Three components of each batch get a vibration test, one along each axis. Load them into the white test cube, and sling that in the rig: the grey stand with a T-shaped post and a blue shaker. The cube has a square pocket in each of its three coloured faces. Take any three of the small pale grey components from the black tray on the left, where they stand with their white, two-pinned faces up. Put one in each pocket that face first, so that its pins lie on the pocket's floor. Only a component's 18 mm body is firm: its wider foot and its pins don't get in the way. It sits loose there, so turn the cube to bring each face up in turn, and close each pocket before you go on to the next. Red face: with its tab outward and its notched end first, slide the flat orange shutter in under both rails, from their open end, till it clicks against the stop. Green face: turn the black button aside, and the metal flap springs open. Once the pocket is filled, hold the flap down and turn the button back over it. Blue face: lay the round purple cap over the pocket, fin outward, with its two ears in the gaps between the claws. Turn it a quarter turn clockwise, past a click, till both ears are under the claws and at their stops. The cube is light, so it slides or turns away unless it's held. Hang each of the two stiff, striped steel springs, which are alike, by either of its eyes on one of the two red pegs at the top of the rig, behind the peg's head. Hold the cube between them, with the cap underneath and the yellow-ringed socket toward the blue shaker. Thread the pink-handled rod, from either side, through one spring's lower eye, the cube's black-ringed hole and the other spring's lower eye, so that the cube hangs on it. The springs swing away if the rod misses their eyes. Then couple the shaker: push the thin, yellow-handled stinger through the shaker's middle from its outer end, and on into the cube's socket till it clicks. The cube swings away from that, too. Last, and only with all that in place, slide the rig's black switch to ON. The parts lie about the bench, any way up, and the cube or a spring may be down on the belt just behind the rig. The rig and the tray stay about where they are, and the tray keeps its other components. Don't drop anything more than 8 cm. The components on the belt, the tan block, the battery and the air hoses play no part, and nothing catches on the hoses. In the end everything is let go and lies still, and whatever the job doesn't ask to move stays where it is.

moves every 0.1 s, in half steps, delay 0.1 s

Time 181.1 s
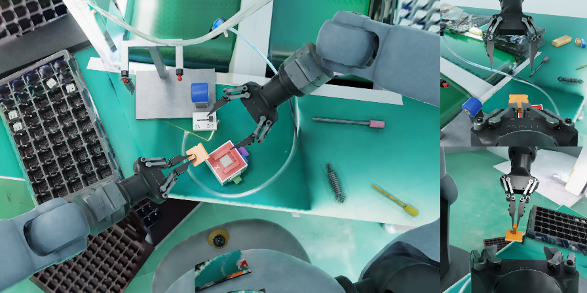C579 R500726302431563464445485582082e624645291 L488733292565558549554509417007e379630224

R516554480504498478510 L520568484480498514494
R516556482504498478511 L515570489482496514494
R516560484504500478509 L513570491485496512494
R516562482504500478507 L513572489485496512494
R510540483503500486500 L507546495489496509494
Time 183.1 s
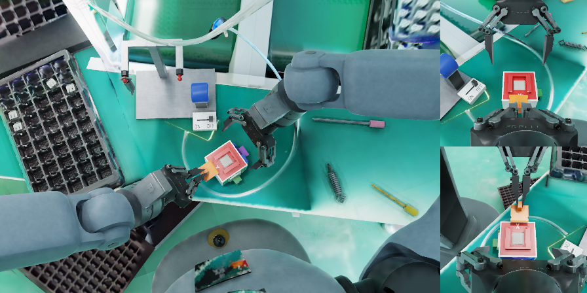C579 R508757298457587474445498584101e615646300 L493756288553576538557501418007e388636247

R501504492
R499502492
R499502492
R501502492
R501502492
R501502492
R501502492
R501502492
R499502494
R498500496
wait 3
R491518491
R485532486
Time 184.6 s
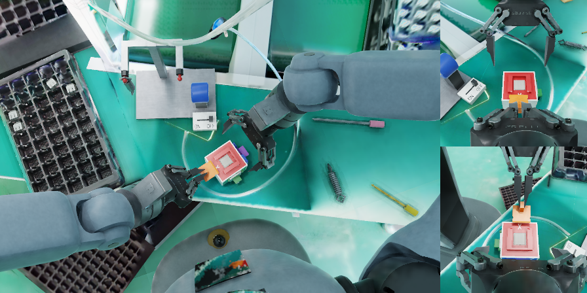C579 R507758297458587474445498583101e614647301 L493756288553576538557501418007e388637247

R491530487
R493524493
R490522495
R493522493
R496518496500498498500
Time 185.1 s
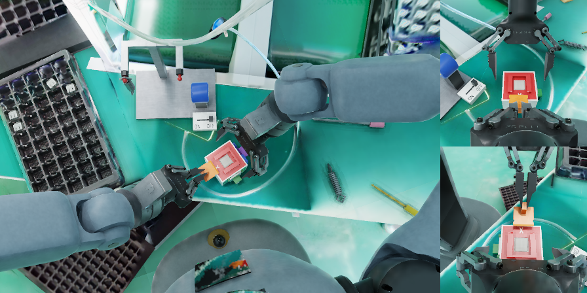C579 R504764294457586473444498583101e610650304 L493756288553576538557501418007e388637247

R498512498
R496512500
R496514500
R496514498
R496512498
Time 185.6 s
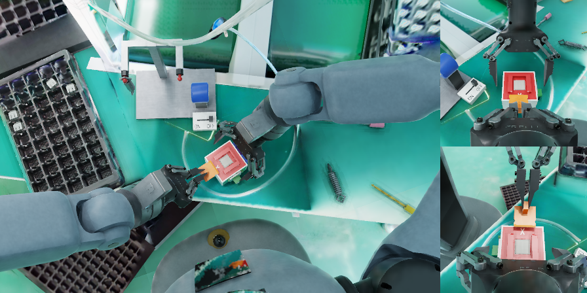C579 R503767293458587473443499582101e608651306 L493756288553576538557501418007e388637247

R498508500500500500462
R502504502500500500462
R502502502500500500472
R502500502500500500488
R502500502500500500488
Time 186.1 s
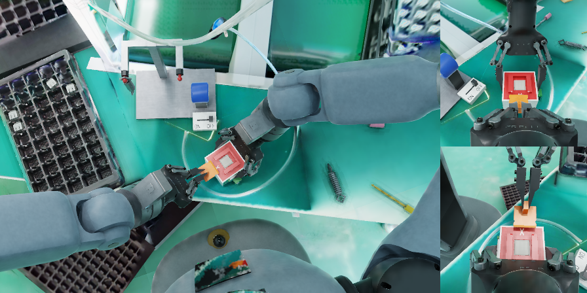C579 R502768293458587473443499582076e607652306 L493756288553576538557501418007e388637247

R502502502500502500488
hold
Re496492504
Re496492504
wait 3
L504508498
L506516497502498502494
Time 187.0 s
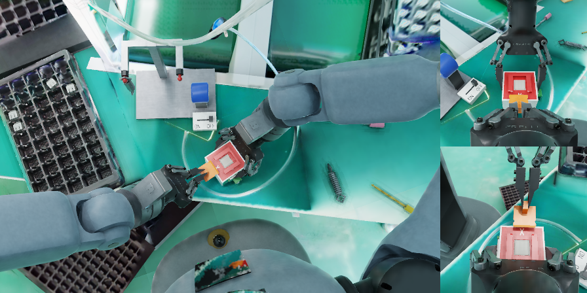C579 R502768293458586473444499583076e607651307 L494757287553576538557501418007e388637248

L504512498
L504506496
L508502503502500496494
L511502507
L511502509502500496494
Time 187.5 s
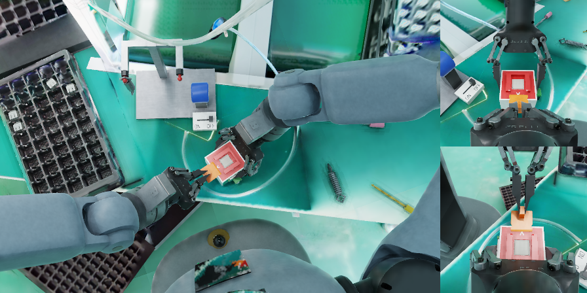C579 R502768293458586473444499583076e607651307 L495758288553575539558502419007e389640250

L511502509
L507502507
L507502507502500498494
L507502507
L507502507502500498494
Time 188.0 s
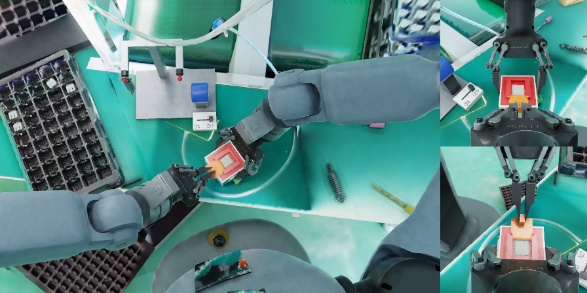C579 R502768293458586473444499583076e607651307 L498759289555573540558502419007e390642251

L504502504
hold
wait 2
L507502507502500496494
L515502512505500492494
L517502512
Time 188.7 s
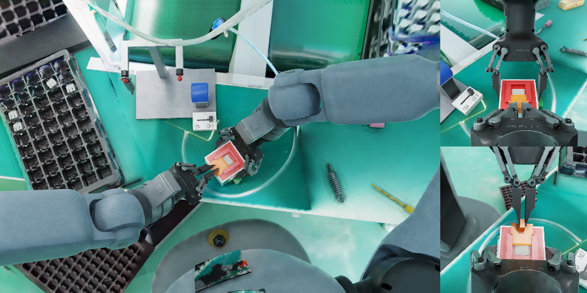C579 R502768293458586473444499583076e607651307 L500759291557571542558502418007e391643252

L515500512
L513500509
L511500507
L510500505
L510500505
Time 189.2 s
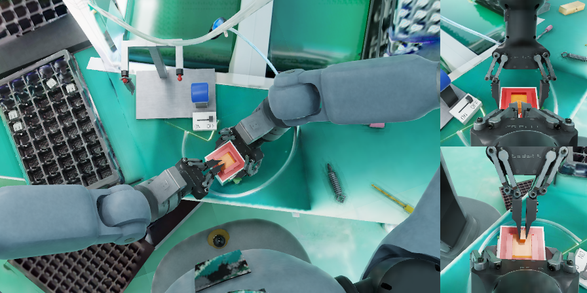C579 R502768293458586473444499583076e607651307 L503759294558570543558502419007e392645254

L509500507
L513500507
L511500507
L510500505
L510500505
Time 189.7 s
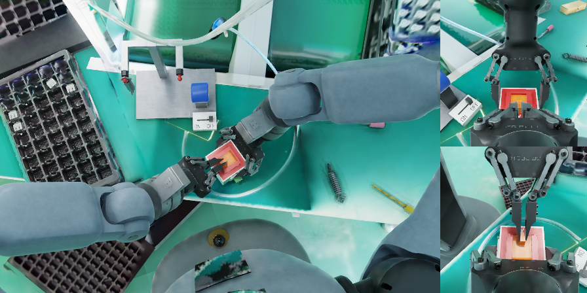C579 R503768294458587473444499583076e607650307 L504759295557570543558502419007e393646256

L510500503
R498500496 L508500503
R498500496 L508500503
R498500496 L508500503
R498500496 L508498503
R496500496 L508498503
R496500496 L508498503
R496500496 L506498503
R496500496 L506498503
R496500496 L506498503
R496500496 L506498501
R496500496 L506498503
R496500496500498500528 L506498503500502500514
R496500496500498500528 L506498503500502500514
R496498498500500502521 L504498500500500498511
R498498498500500502506
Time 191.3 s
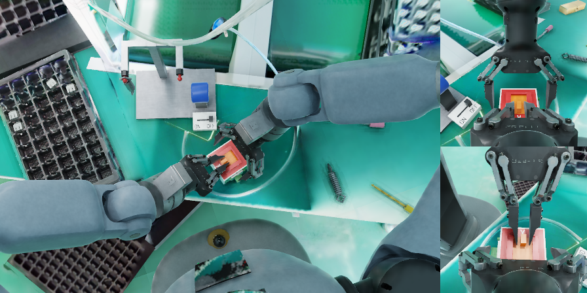C579 R503769294458587473444498583102e606650307 L505759295557570542558502418019e393645256

R498496498
R496496498
R496496498
R496496498 L483476488
R496496498 L468454477502502502500
R496496498 L480466482
R510470505 L493482487508510503500
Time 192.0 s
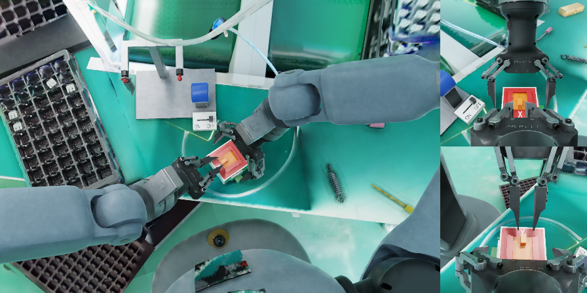C579 R503769293458587473444498583103e608650306 L501753292557570543557503418019e391641252

R521442514 L491490489513516507500
R512452517 L491494493509510507500
R517462510498508496500 L496500496513516507500
R530462503495514491500 L496504496521524512500
R534468500491520487500 L494506499523524514505
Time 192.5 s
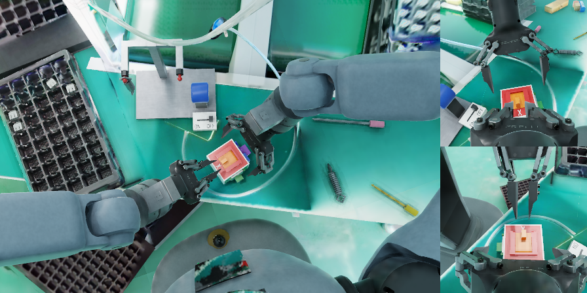C579 R509758296460588474448502586103e614646301 L500753291559568543542519411019e391637251

R539482494490528483500 L494504499525524515505
R541488492490530483491 L492506499525526515509
R541490490490530483491 L492506499523526514506
R541494490490530481485e516482484 L492506501523524514510
R539496490492530481490e512478485 L494506501525524515507
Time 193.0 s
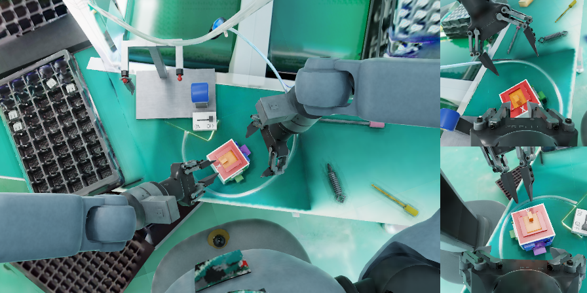C579 R520755294468591474476519595092e620642295 L499754290561566543517543411031e395634255

R541498492494530481486 L494506499525524513510
R541498490492530481491 L492506499525522513507
R541500490492532483486 L492506501525522515511
R545502495496530481490 L494506499525524515508
R547502493496530479486e469424507 L492506501525524515511
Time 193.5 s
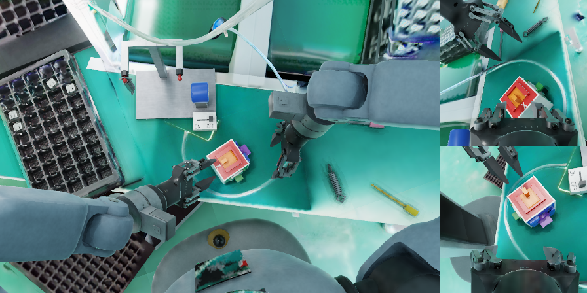C579 R529756293475594476506527596074e621635293 L498755289564563544494562421044e399633259

R545502493496530479490e471432505 L492506501524522517507
R545504493496530481486 L494504501527522515510
R545506491496532481490 L496504498525524515507
R545508491496532481486e482462498 L492508499524524517510
R545506491498530482490e482464500 L494504501527524515507
